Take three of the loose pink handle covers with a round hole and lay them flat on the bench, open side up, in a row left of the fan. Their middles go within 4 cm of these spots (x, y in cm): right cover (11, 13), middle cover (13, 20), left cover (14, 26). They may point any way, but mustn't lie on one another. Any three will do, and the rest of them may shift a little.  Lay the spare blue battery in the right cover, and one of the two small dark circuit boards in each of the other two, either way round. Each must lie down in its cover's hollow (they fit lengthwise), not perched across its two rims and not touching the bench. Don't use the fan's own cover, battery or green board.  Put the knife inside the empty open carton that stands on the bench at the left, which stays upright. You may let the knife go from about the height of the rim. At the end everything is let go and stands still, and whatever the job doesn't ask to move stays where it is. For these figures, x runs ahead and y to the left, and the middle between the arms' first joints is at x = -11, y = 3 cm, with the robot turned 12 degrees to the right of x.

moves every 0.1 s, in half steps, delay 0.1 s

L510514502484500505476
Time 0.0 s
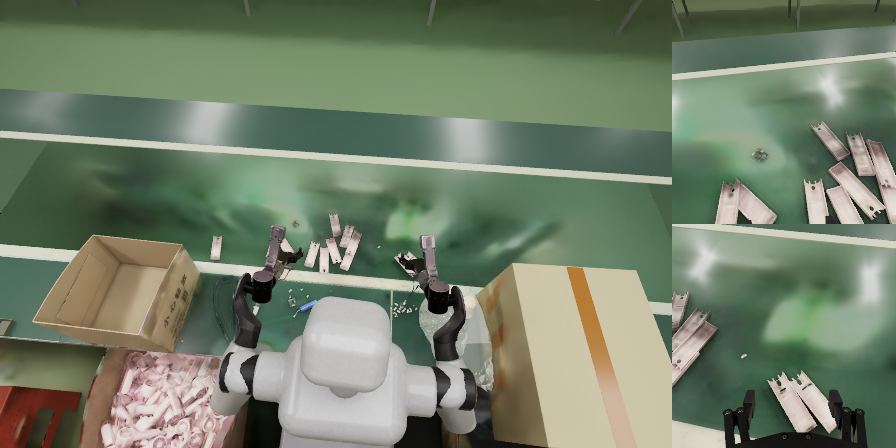C559 R571798397492558581600501510071e587789271 L462798405520557579597499477071e426789286

L520526503470500507476
L530522511466500505484
L520532509461500514500e420446628
L522538507455500518500e438440639
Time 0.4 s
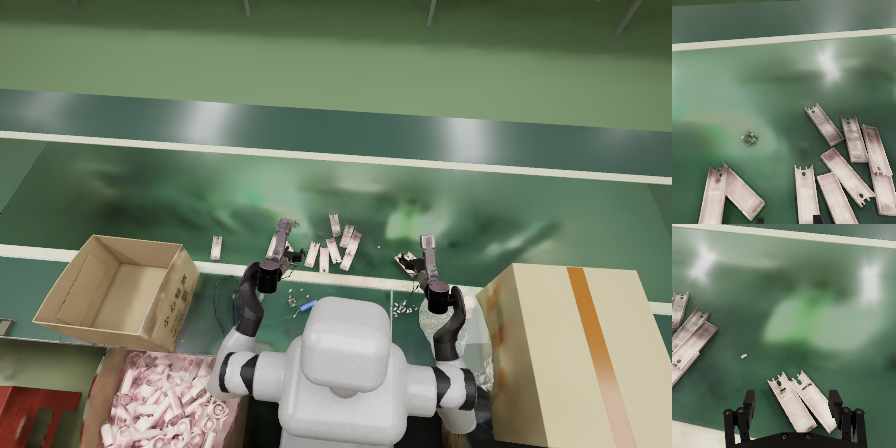C559 R571798397492558581600501510071e587789271 L467803405519572567597496477047e422786298

L520542507451500520500e468440642
L520542507447500520500e449400658
L518540509447500520500e437360669
L495524512467498519500e447380620
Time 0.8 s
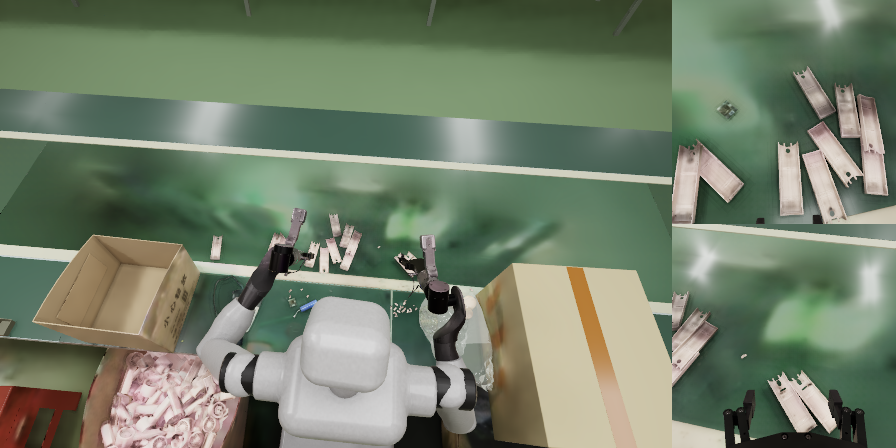C559 R571798397492558581600501510071e587789271 L476811404516590541597494476047e415774319

L481516517475496519500e478404587
L499516512476498511500
L509512514480500509500
L504506510490500504500e506454538
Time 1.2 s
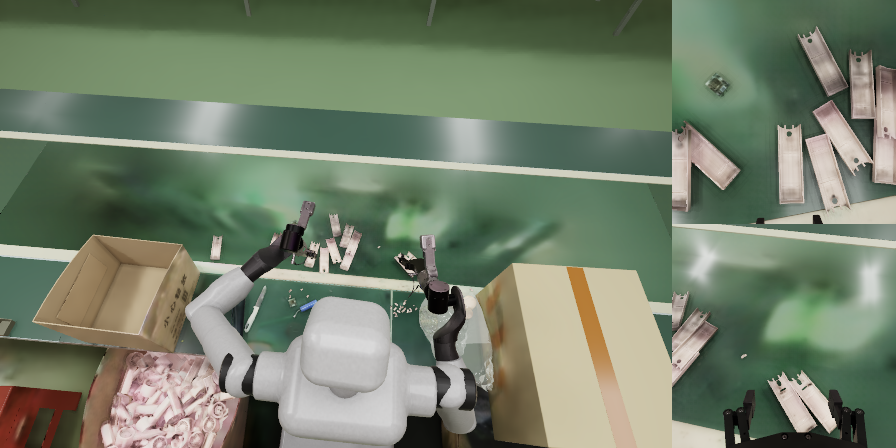C559 R571798397492558581600501510071e587789271 L475815406507597524598498478047e412758336

L502504508492500504500
L502508504488500505500
L508510506488500505500
L508508506488500505500e519464533
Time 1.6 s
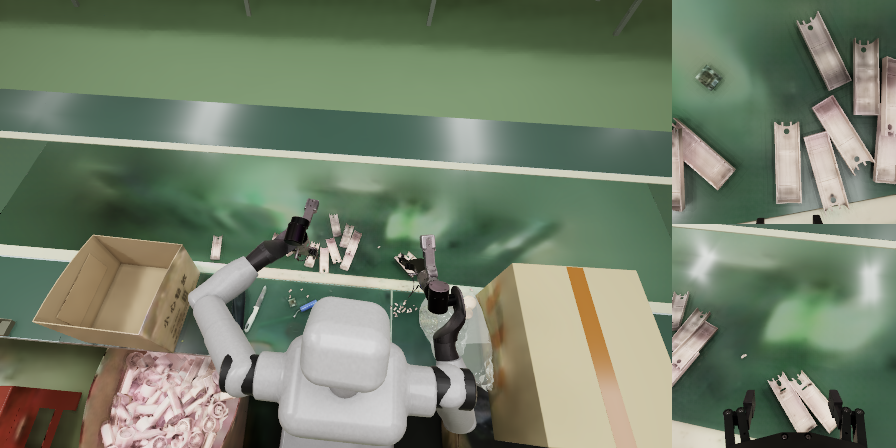C559 R571798397492558581600501510071e587789271 L476817406505598517598499478047e415752342

L508508506488500505500e519460533
L504504508490498504500
L502502504
hold
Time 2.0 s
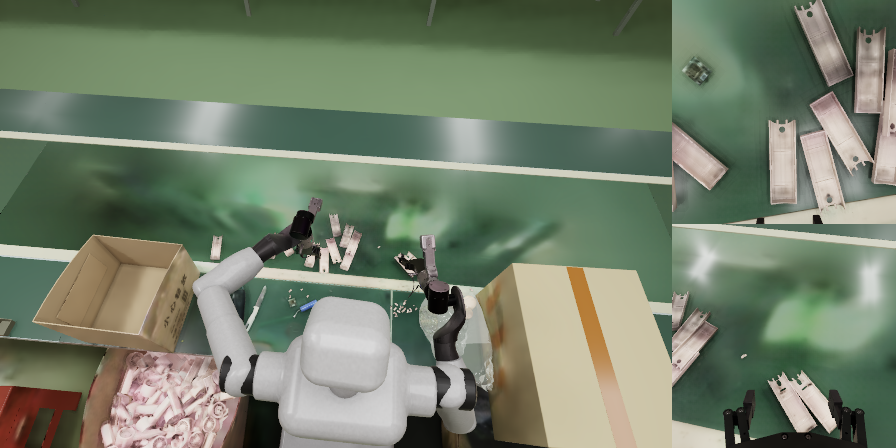C559 R571798397492558581600501510071e587789271 L477818407503599510598500479047e418748347

hold
hold
L500516510
L501532518500502500500
L503552522
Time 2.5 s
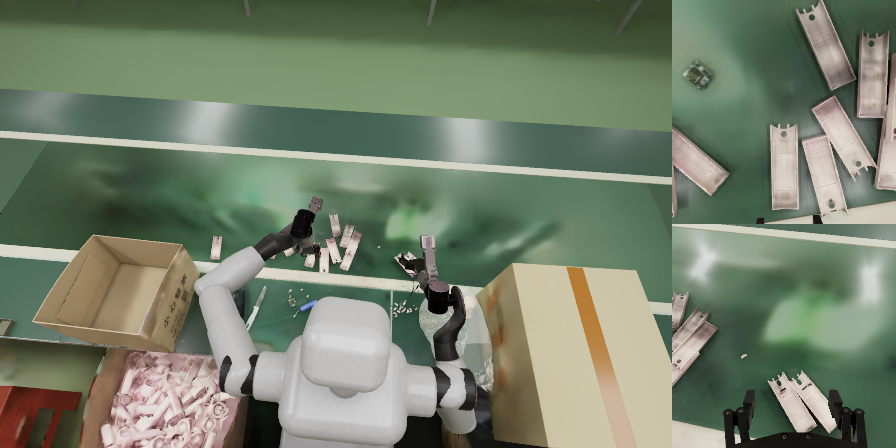C559 R571798397492558581600501510071e587789271 L477821409502599510598500478047e420748347

L505564524500502500500e529500513
L505542512e515486513
L494528506
L498530508
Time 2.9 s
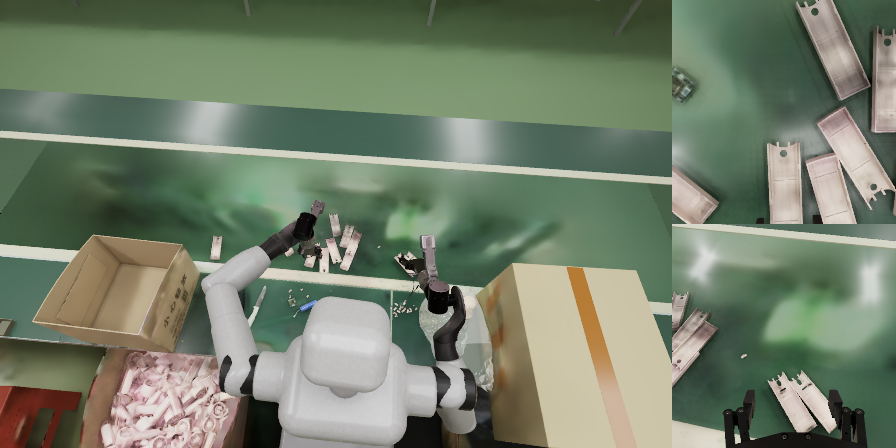C559 R571798397492558581600501510071e587789271 L478829413503599511597500477047e424749349

L500534500
L500526498
L500516500e504492506
L500512498e502490506
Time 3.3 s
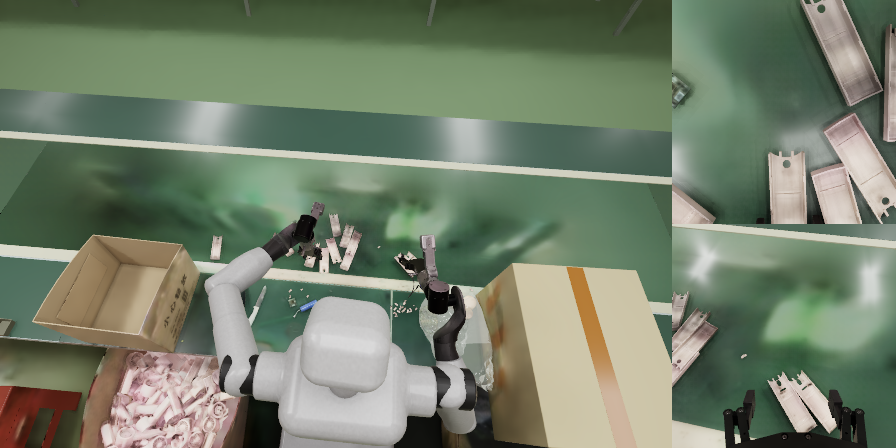C559 R571798397492558581600501510071e587789271 L478835413503599510597499477047e426750349

L498504502500500502477
L500502502500500500477
L500500502500500500485
L498500500500500500491
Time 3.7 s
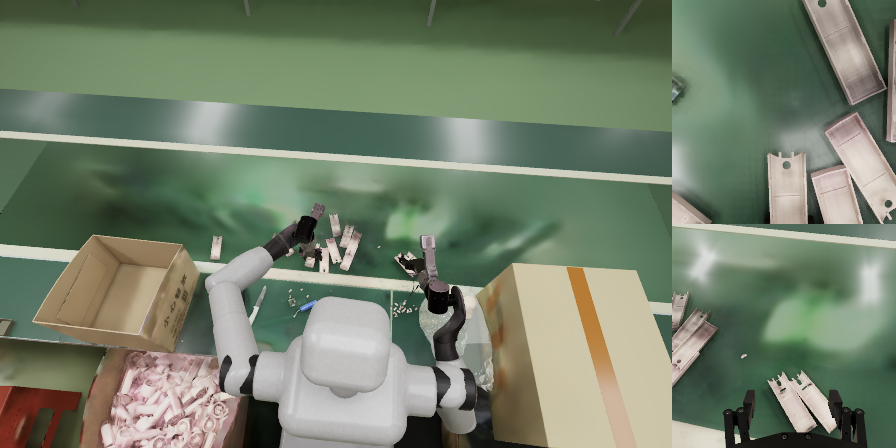C559 R571798397492558581600501510071e587789271 L478836413502599510597500477033e426749350

L500500500500500500491
L500500500500500500491
L500486500
L500474500
L500456502
L500446502
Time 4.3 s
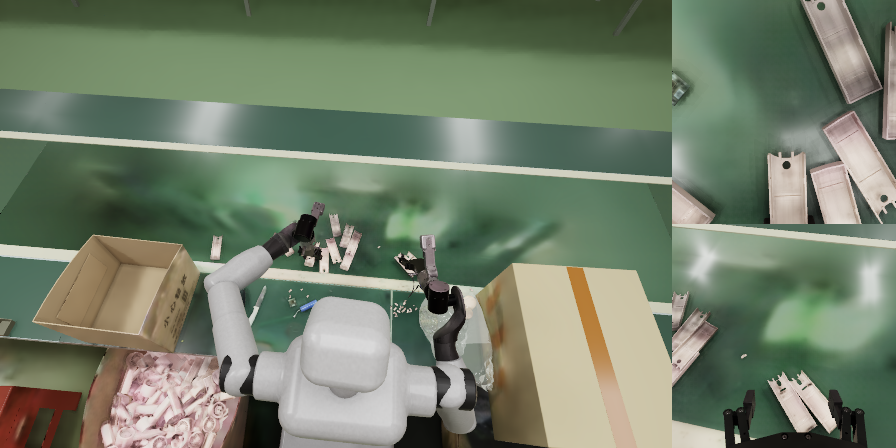C559 R571798397492558581600501510071e587789271 L478831412502600509597500477033e425748350

L500464504
L500486504
hold
hold
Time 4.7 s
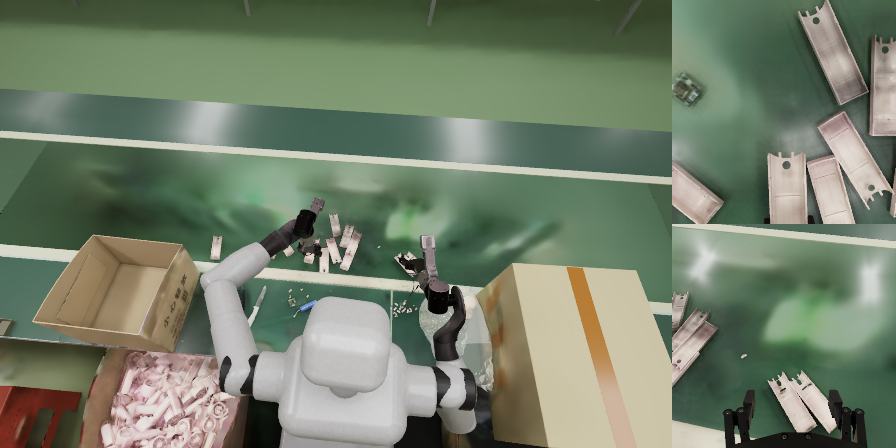C559 R571798397492558581600501510071e587789271 L478827413502599510597500477033e422745350

hold
L495484488
L489468476500502500490
L478470461500502500490
L472478445498502500490e445466480
L470486445e449462482
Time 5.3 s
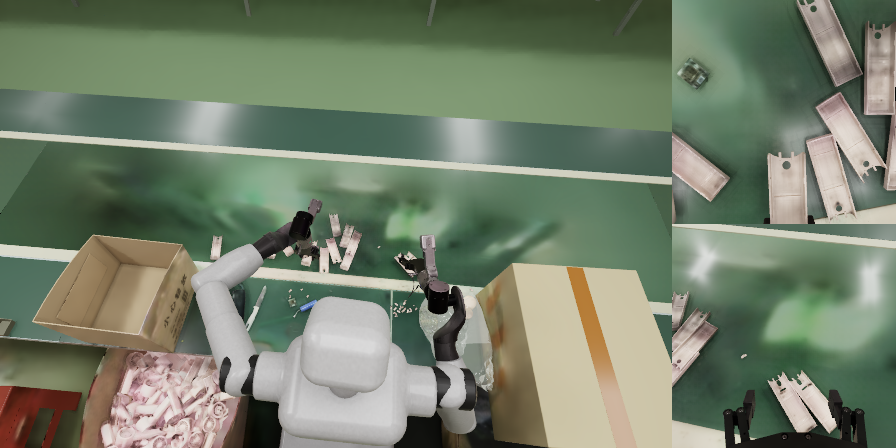C559 R571798397492558581600501510071e587789271 L475822405503600508597499476033e415742347

L468490447500502502490
L467494439498504502490
L467498433
L478500457
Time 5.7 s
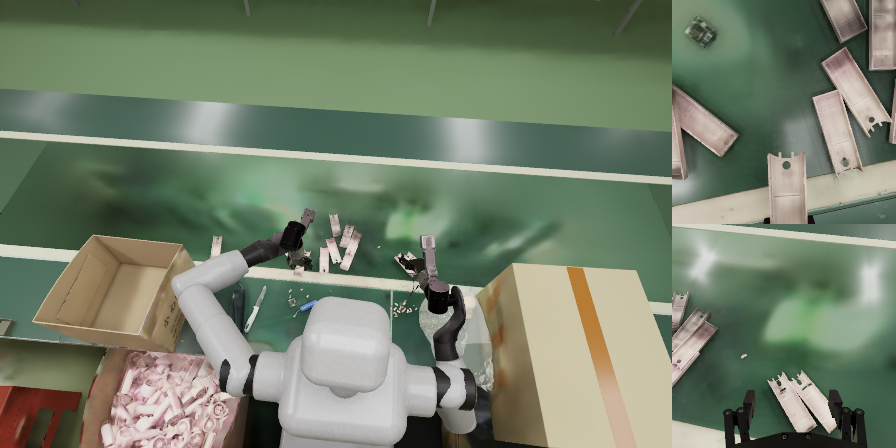C559 R571798397492558581600501510071e587789271 L468820393502600508597500474033e406737342

L478504455498500500490e471474481
L473504441496502500490e465470474
L463500436
L478500459
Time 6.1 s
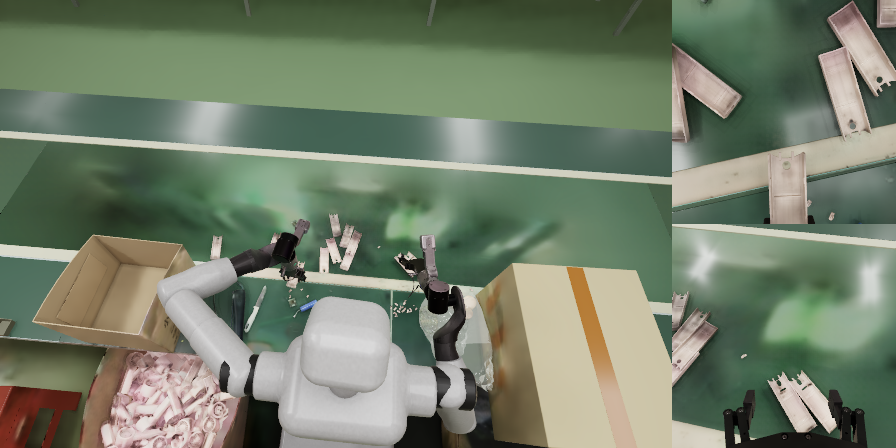C559 R571798397492558581600501510071e587789271 L463820382502600506596500473033e399734336

L478502457
L473504443498502500490
L467504431e466482459
L480504455e479482475
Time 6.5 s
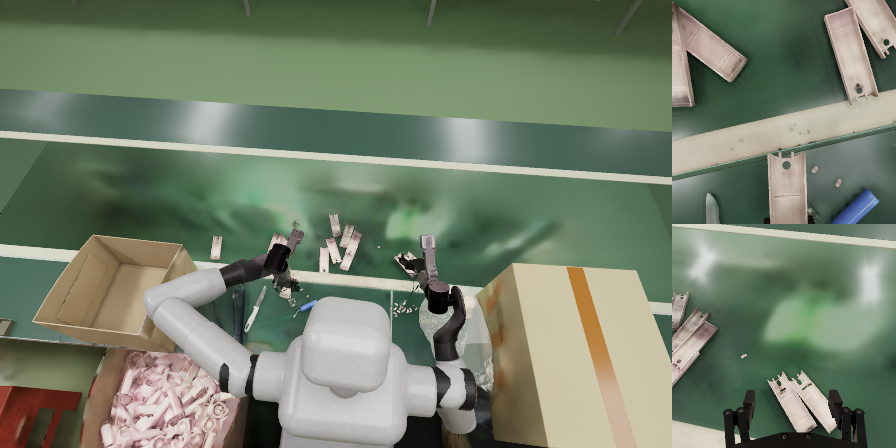C559 R571798397492558581600501510071e587789271 L458821372502600505596500472033e393732329

L478500457498502500490
L474500447498502500490
L467504433496502502490
L480504455
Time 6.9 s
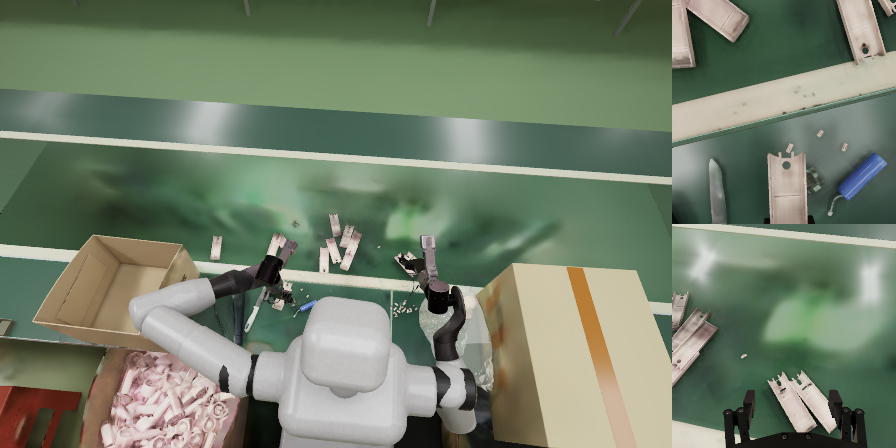C559 R571798397492558581600501510071e587789271 L452821362501600504596500471033e388729322

L480506455
L471508443498502500490
L467510429
L480506453
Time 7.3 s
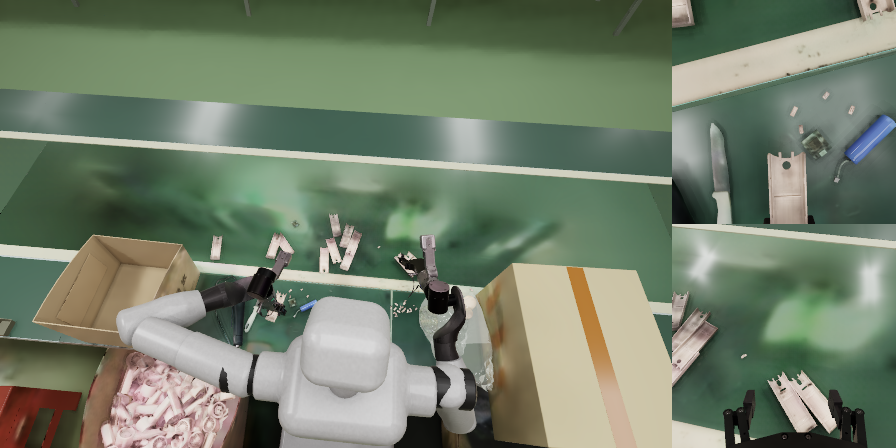C559 R571798397492558581600501510071e587789271 L447822352501600503595500469033e384728313

L482512453496502500490
L476520445
L469526431496502500490
L476536445
